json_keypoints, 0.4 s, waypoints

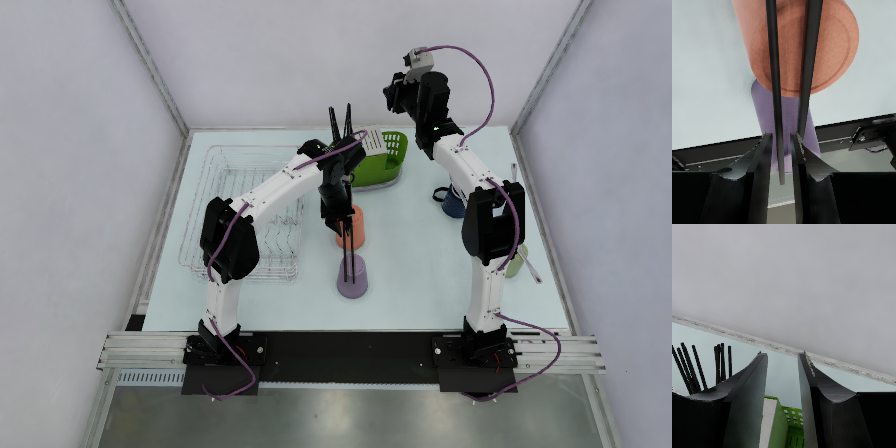R 612 -114 295, 92 38 -7, 38 -92 -10, 23. L 268 12 149, 1 -19 -98, 2 -98 19, 14. Camera -188 7 960, 50 3 -86, 1 -100 -2
{"right": {"points": [501.9, -160.2, 303.5, 604.3, -94.2, 297.6, 620.7, -134.3, 293.3]}, "left": {"points": [266.7, 35.1, 266.3, 268.9, -4.3, 151.8, 268.0, 28.7, 145.3]}}

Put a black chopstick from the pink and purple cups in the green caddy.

{"right": {"points": [501.9, -160.1, 303.5, 604.4, -94.3, 297.5, 620.6, -134.0, 293.3]}, "left": {"points": [270.6, 31.9, 251.4, 269.0, -3.9, 135.7, 268.0, 28.2, 130.4]}}
